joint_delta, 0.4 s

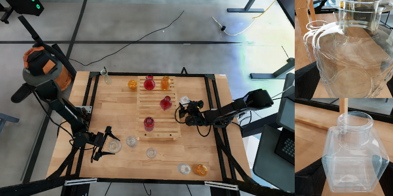R joints 12 83 15 9 64 56, 112 -224 63, 84 42 -35, 45 -89 0, 55. L joints -55 77 10 45 -39 -14, -191 204 109, -25 -92 -28, -96 27 0, 71. Camera -255 21 927, 42 1 -91, 2 -100 0

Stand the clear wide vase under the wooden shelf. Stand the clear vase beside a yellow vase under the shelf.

R453488461670436336485 L600347459424657566482
